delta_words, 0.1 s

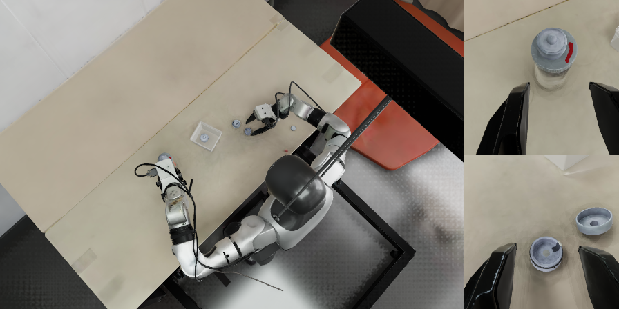R 70 1362 497, -76 55 -33, -38 2 92, 44. L -197 1228 300, -27 71 65, 93 2 37, 41. Camera 1392, 0 96 28, 100 0 0

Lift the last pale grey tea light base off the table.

R left 4 down 12 near 4 tipaway 0 open 1 L right 0 tipaway 0 open 1
